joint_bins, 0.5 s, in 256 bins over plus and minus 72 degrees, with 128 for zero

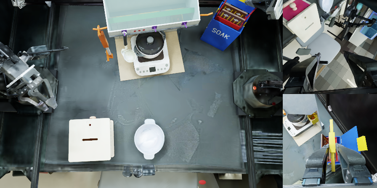R joints -93 -33 36 46 68 -74, 260 -332 276, 36 65 -67, 88 -48 1, 14. L joints 19 -56 46 -50 73 -54, -102 270 307, -58 -60 -55, 2 -68 73, 54. Camera -177 14 870, 20 0 -98, 2 -100 0

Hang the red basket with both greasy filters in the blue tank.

128 131 143 134 116 113 0 128 128 128 128 128 128 220
